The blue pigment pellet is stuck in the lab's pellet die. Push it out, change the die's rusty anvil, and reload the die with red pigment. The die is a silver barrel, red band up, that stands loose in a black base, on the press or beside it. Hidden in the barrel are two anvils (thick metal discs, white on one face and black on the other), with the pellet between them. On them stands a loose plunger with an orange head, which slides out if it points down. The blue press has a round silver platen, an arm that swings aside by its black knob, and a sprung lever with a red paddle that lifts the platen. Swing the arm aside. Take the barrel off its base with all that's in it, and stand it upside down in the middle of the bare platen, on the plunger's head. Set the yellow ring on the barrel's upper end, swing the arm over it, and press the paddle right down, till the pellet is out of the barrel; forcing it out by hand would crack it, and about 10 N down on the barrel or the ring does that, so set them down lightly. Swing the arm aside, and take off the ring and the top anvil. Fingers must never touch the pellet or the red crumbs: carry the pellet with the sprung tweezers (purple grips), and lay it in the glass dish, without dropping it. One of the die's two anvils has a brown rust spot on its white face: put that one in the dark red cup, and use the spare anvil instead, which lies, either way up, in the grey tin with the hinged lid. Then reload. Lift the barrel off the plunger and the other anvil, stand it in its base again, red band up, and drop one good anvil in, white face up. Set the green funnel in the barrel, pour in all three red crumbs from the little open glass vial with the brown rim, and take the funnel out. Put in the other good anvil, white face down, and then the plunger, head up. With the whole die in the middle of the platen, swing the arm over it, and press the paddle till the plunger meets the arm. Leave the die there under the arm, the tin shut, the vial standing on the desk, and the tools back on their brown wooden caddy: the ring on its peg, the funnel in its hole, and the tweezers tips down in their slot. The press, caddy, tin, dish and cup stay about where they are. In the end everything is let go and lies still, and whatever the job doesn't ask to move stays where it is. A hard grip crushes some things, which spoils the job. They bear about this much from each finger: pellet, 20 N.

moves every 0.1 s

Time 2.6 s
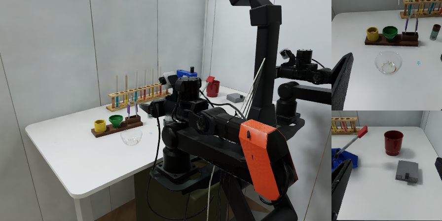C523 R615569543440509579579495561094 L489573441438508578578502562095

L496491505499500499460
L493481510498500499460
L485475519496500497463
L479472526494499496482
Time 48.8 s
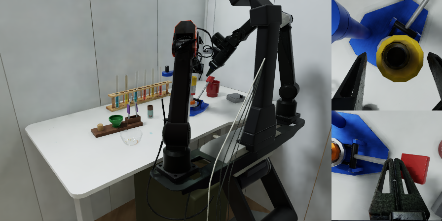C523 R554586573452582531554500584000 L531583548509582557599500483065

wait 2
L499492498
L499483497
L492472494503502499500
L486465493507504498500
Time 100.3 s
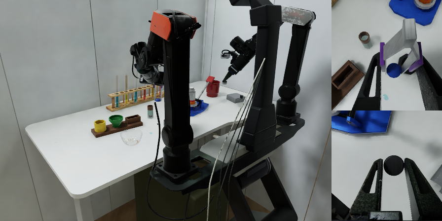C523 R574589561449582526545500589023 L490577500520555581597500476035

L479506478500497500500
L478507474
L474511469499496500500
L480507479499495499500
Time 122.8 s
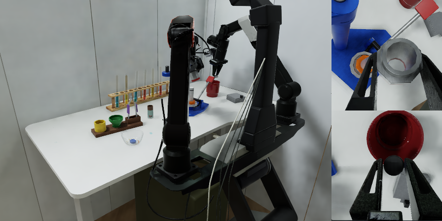C523 R571594606487598516576500564023 L533576546523558578591459503042

L495496492492496483490
L494496492493496484490
L495496491492496484490
L495497489492497483490
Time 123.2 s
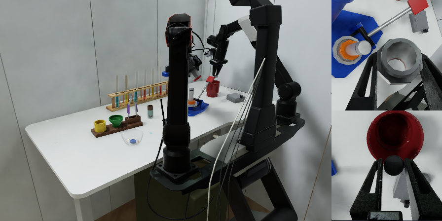C523 R571594606487598516576500564023 L533575543534559573578439513042

L495497489492497483490
L494497489492497484490
L494499488491497484490
L494500488490497483490
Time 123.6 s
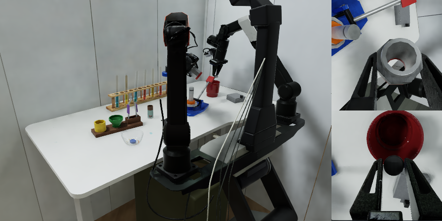C523 R571594606487598516576500564023 L533572539547556568560423522042

L495500488490497483490
L495499489490497484490
L495499488490498484490
L495499488490498484490
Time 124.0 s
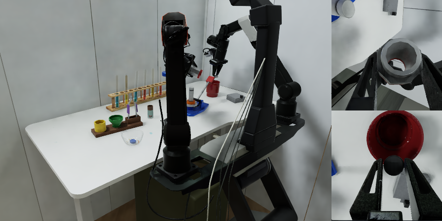C523 R571594606487598516576500564023 L533571536557553563542415533042

L494498489490497484490
L495498489490498484490
L495498489491498484490
L495498490490497484490
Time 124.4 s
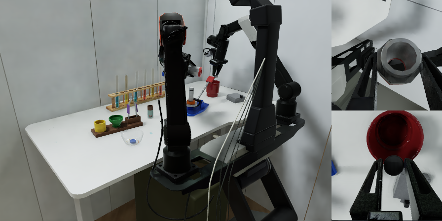C523 R571594606487598516576500564023 L532570532568545557518413547042

L494498489490498484490
L495497489490498484490
L494497490489498484490
L495497490489498484490
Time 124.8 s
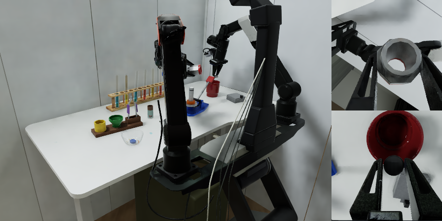C523 R571594606487598516576500564023 L532568528577536553497419559042

L494497490489498484490
L494498489489498485490
L494497489489498485490
L494497490490498486490
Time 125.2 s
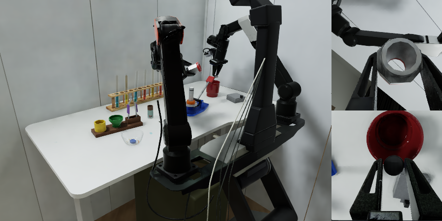C523 R571594606487598516576500564023 L531566525583526550479432570042

L495499493494499491490
L495499493494499492490
L496498492492499490490
L496498492492499490490
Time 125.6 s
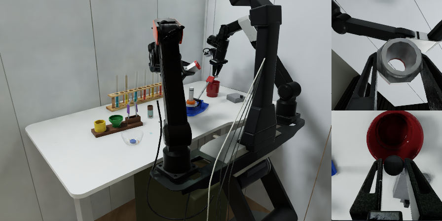C523 R571594606487598516576500564023 L530565523585520549470441575042

L496499493492499491490
L496499493493499492490
L497500495496499495490
L497501497
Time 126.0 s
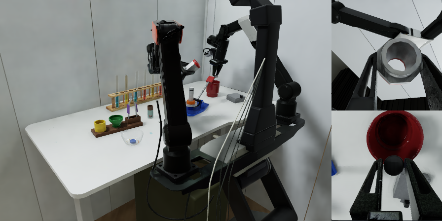C523 R571594606487598516576500564023 L529564521586515549464450579042

L498501498
L498501498
L499502498
L499502498
L499501498
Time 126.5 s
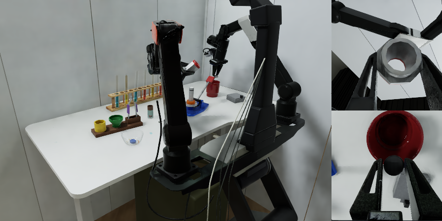C523 R571594606487598516576500564023 L529564521586515549463451579042

hold
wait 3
R499505502
R499511504
R498518505
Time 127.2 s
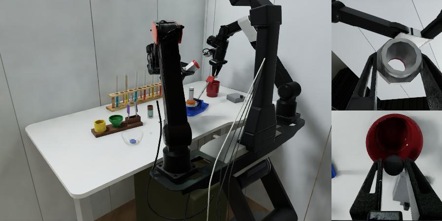C523 R570595607486598517577500564023 L528564521586515549463451579042

R498522505
R498525504
R498525503
R498525502
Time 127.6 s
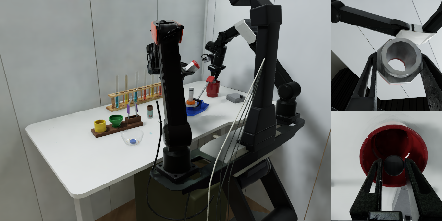C523 R569604609486598516577500564023 L528564521586515549463451579042

R498523502
R499516501
R498514500
R497513501
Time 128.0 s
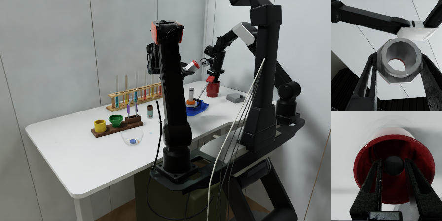C523 R569609610486598516577500564023 L528564521586515549463451579042

R497512500
R498512499
R498508499
R499508499
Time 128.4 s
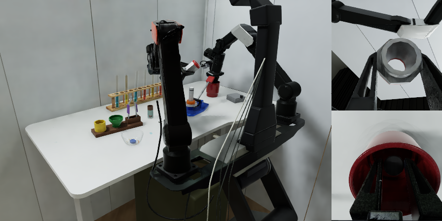C523 R568613610487598516577500564023 L528564521586515549463451579042

R499508500
R499509500
R499508500
R499506499500499499514
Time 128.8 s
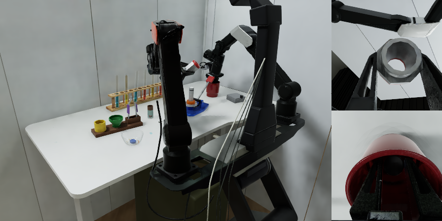C523 R568615611487598516577500564025 L528564521586515549463451579042

R499503499500499499505
R499502498
R499502498
R499502498
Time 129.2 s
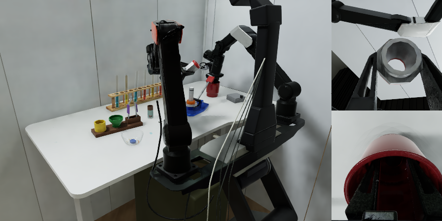C523 R568615611487598516577499564028 L528564521586515549463451579042

R499501498
R499501499
hold
hold
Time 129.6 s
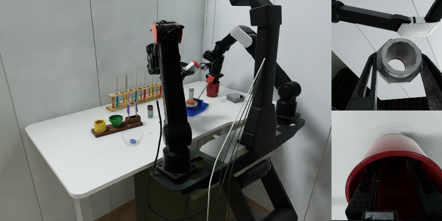C523 R568616610487598516577499564028 L528564521586515549463451579042

hold
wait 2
R500490499
R501480498
R503468498
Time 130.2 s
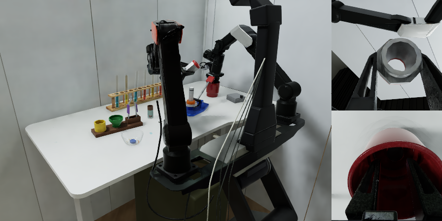C523 R569613609489598514577500564028 L528564521586515549463451579042

R504459498502500502500
R504458496503498504500
R503460492503496505500
R499464487504493508536
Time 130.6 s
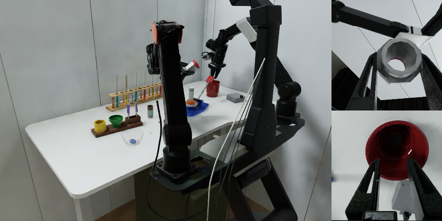C523 R569598607483597517573501568035 L528564521586515549463451579042

R495468482506489510536
R494471479507488512522
R493473476507487512505
R493476474507487512500
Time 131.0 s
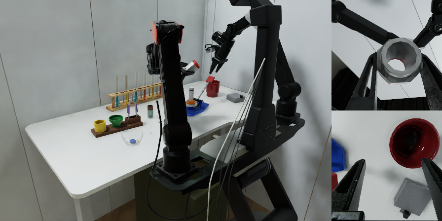C523 R566588599465591521560505580063 L528564521586515549463451579042

R491478473507487513500
R491480472507487513500
R491481471507487512500
R491482469507486512500
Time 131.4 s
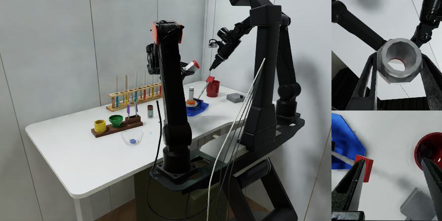C523 R562580588446581521543505590063 L528564521586515549463451579042

R490483469507486513500
R490485469507487513500
R490487468507487512500
R489488467508487512500
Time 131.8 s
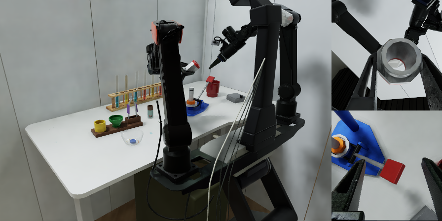C523 R557575577429568517525502597063 L528564521586515549463451579042

R489488467508486512500
R490489466507486512500
R490489467507487513500
R490490466507486513500
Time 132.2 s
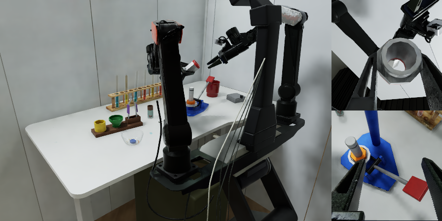C523 R553571566417555510509495599063 L528564521586515549463451579042

R490491466507486512500
R490491467508487512500
R490490466508486512500
R491491465507486512500
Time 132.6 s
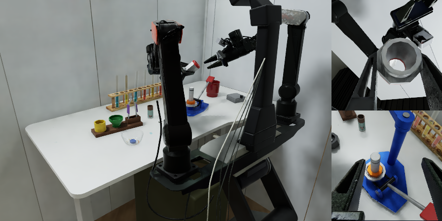C523 R548567553408539498492484598063 L528564521586515549463451579042

R491492466507486512500
R491493466507486512500
R491493467507486512500
R491494467507486511500
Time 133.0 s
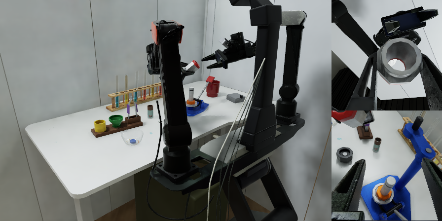C523 R544562541404523484478471593063 L528564521586515549463451579042

R492494469506487510500
R495497479504492507500
R496498483504493505500
R496497483504493505500
